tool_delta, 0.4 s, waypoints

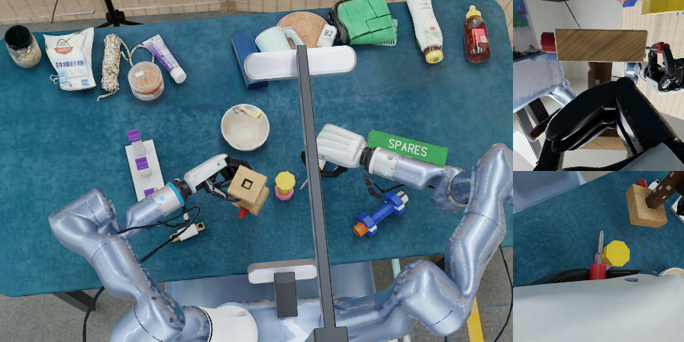R 130 1344 503, -46 84 -30, -83 -28 49, 15, tips -5 98 111, -22 109 141, -25 79 89, -39 79 74, -58 82 68. L -16 1308 444, 89 -5 -45, 44 -6 89, 23, tips 3 97 120, 24 116 143, 24 77 86, 39 75 74, 56 75 66. Camera 1474, 0 94 35, 100 0 0

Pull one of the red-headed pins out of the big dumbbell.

R485440572517495526485t500500500m500500500 L500500500500500500477t500500500i500500500
